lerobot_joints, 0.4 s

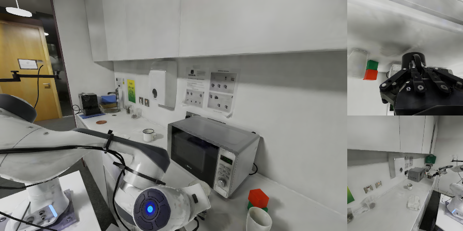R joints 66 -46 -119 -103 8 136 -88, 429 -548 81, 67 21 -71, -31 95 -1, 13. Camera 97 -789 571, 64 71 -31, 75 -66 3
{"j1.pos": 66.0, "j2.pos": -46.0, "j3.pos": -119.4, "j4.pos": -102.8, "j5.pos": 8.4, "j6.pos": 136.1, "j7.pos": -88.4, "grip.pos": 14}

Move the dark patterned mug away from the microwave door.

{"j1.pos": 65.2, "j2.pos": -45.4, "j3.pos": -121.5, "j4.pos": -101.8, "j5.pos": 9.5, "j6.pos": 144.0, "j7.pos": -79.7, "grip.pos": 1}
